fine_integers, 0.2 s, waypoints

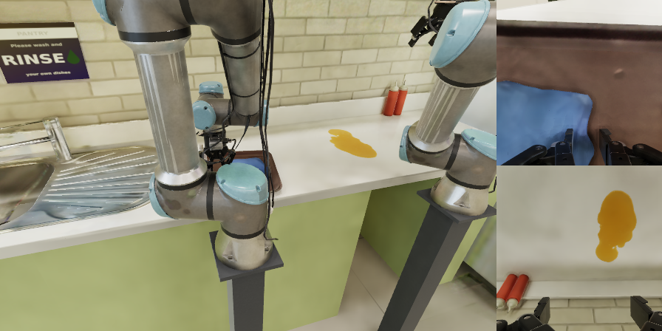R 375 -415 425, 49 1 -87, -2 100 0, 88. L 347 364 24, 0 -1 -100, 15 99 -1, 33. Camera -511 495 560, 83 -24 -50, -28 -96 0
37517,-41517,42468,-236,26240,83,8760,34707,36379,2419,-2319,-31287,91,3264

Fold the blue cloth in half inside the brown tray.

37516,-41517,42468,-236,26240,83,8760,34721,36375,2133,-2320,-31276,40,19
